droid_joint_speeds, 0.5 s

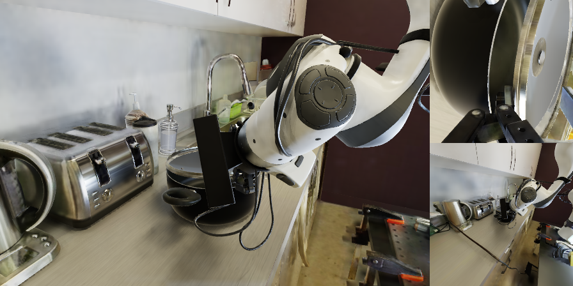R joints 49 8 -16 -136 -71 123 -135, 512 127 149, 52 -62 -58, 39 -44 81, 46. Camera 327 646 396, 38 -87 -33, -92 -40 0

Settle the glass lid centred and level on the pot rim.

[0.02, 0.02, 0.01, 0.01, -0.01, -0.05, 0.03, 0.47]
